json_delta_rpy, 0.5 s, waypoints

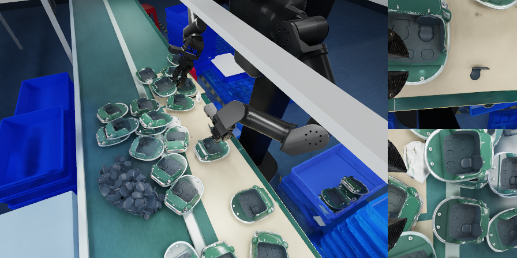R 245 -301 220, 49 0 -87, 0 -100 0, 60. L 164 117 129, -25 -37 -90, -96 0 27, 18. Camera 544 676 952, -26 -61 -75, -92 39 0

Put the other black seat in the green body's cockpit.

{"right": {"position": {"x": -1.9, "y": -10.8, "z": 0.1}, "rotation": {"roll": -0.1, "pitch": -0.8, "yaw": -0.2}, "grip": 0.60}, "left": {"position": {"x": -13.2, "y": -130.3, "z": -18.9}, "rotation": {"roll": -0.8, "pitch": 0.0, "yaw": 0.6}, "grip": 0.31}}
